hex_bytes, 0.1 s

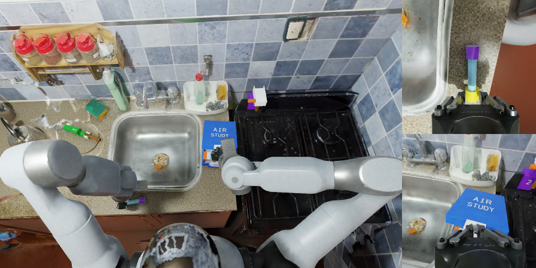R 51 975 410, -12 78 61, 98 0 20, 8. L -354 1126 221, -26 96 -4, 15 0 -99, 27. Camera 1143, -2 90 43, 100 2 0

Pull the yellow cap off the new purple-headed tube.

81682E7E58418667E09567E080276A7F9817808FFF
